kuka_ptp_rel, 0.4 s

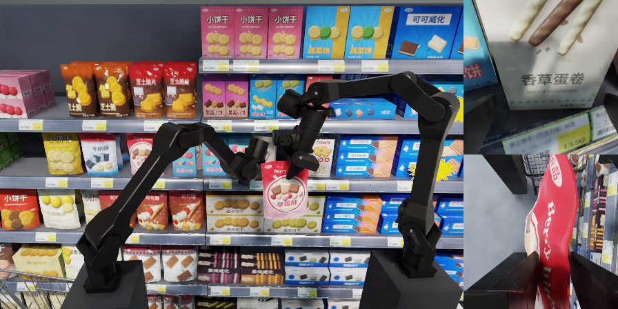R joints 43 93 78 -62 -15 -44, 219 -99 143, -1 33 -94, 100 -2 -2, 20. L joints -49 139 89 22 -23 -11, 462 -64 31, 83 -35 -43, -40 -92 -1, 86. Camera -554 105 538, 92 -5 -39, -6 -100 0

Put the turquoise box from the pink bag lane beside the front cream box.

R: GRIP(12.5)
L: PTP_REL {A1 1.21, A2 0.43, A3 1.19, A4 -0.50, A5 1.00, A6 0.61}
L: GRIP(85.4)
